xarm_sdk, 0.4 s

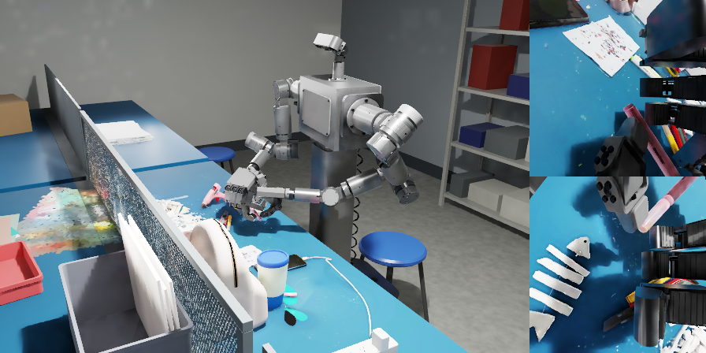R 341 -43 60, -24 8 -97, -96 -14 23, 6, tips -60 -79 125, -61 -98 122, -32 -95 98, -5 -90 65. L 348 65 66, 19 8 -98, 98 -8 19, 7, tips -57 99 110, -56 114 113, -29 128 117, -11 105 32. Camera 904 1675 855, -32 -88 -34, -94 34 0
right.set_servo_cartesian([341.4, -42.9, 60.1, 166.8, 6.5, -83.0])
right.set_gripper_position(42)
right.move_thumb(-60.3, -79.1, 125.2)
right.move_index(-61.1, -97.9, 122.4)
right.move_middle(-31.7, -94.9, 97.9)
right.move_ring(-5.3, -90.3, 65.3)
left.set_servo_cartesian([347.7, 65.1, 66.2, 169.2, -5.2, 86.6])
left.set_gripper_position(46)
left.move_thumb(-57.5, 98.6, 109.8)
left.move_index(-56.5, 113.9, 112.6)
left.move_middle(-29.3, 127.9, 116.6)
left.move_ring(-11.0, 104.8, 32.4)

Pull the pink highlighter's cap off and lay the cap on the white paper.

right.set_servo_cartesian([341.0, -61.4, 58.5, 166.8, 6.5, -83.0])
right.set_gripper_position(18)
right.move_thumb(-60.1, -78.9, 125.3)
right.move_index(-61.4, -98.6, 123.0)
right.move_middle(-31.7, -95.3, 98.6)
right.move_ring(-5.4, -90.1, 64.7)
left.set_servo_cartesian([347.7, 65.2, 66.0, 169.2, -5.2, 86.6])
left.set_gripper_position(45)
left.move_thumb(-56.9, 98.8, 109.4)
left.move_index(-56.5, 114.1, 112.8)
left.move_middle(-29.2, 127.7, 116.5)
left.move_ring(-11.1, 104.8, 32.4)
